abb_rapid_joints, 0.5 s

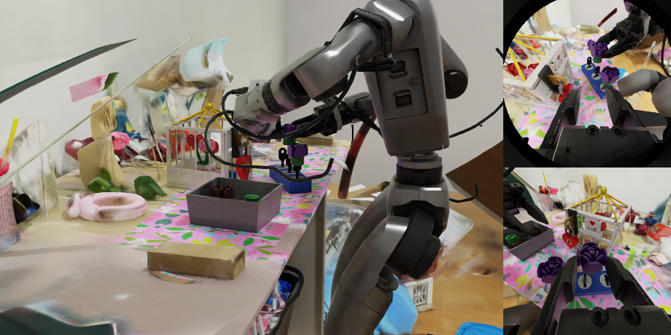R joints 27 -16 15 -29 4 0 14, 202 -87 115, 85 44 -29, 46 -89 1, 37. L joints -45 69 -63 -5 -47 -8 -40, 223 39 127, 1 -90 -43, -100 -2 1, 36. Camera -66 1226 368, 26 -94 -24, -96 -26 0
T_ROB_R: MoveAbsJ [26.9,-15.9,14.9,-29.1,4.3,0.5,13.9], vmax, fine, tool0;
T_ROB_R: g_MoveTo 36.7;
T_ROB_L: MoveAbsJ [-44.9,69.0,-63.1,-5.1,-47.0,-7.7,-40.4], vmax, fine, tool0;
T_ROB_L: g_MoveTo 35.8;

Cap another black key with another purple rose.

T_ROB_R: MoveAbsJ [26.4,-15.6,16.0,-28.0,3.3,-0.7,14.1], vmax, fine, tool0;
T_ROB_R: g_MoveTo 30.2;
T_ROB_L: MoveAbsJ [-45.4,68.9,-62.7,-5.2,-47.5,-7.8,-40.4], vmax, fine, tool0;
T_ROB_L: g_MoveTo 34.9;
